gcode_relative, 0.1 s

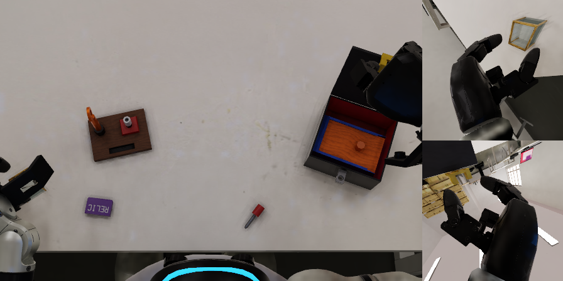R 330 -284 230, 70 -30 -65, 41 91 2, 50, tips 2 54 133, 0 114 129, -40 44 61. L 223 333 58, 15 -20 -97, -82 -57 -1, 58, tips -6 -52 133, -7 -119 135, -41 -42 56. Camera 0 -15 874, 34 0 -94, -2 -100 -1

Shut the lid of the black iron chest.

T1 G91 G1 X0.8 Y-0.5 Z-0.6 A0.0 B0.0 C0.0 S56.4
T2 G91 G1 X0.0 Y0.0 Z0.0 A0.0 B0.0 C0.0 S53.8
